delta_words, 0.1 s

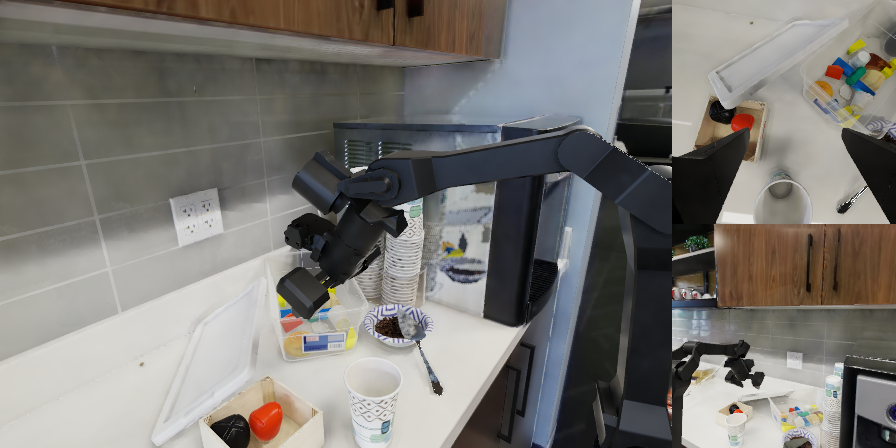R -42 294 524, -43 82 37, 56 -7 83, 86. Camera 513, -1 32 95, 100 4 0

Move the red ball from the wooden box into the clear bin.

R left 51 down 63 near 30 ccw 4 tipright 8
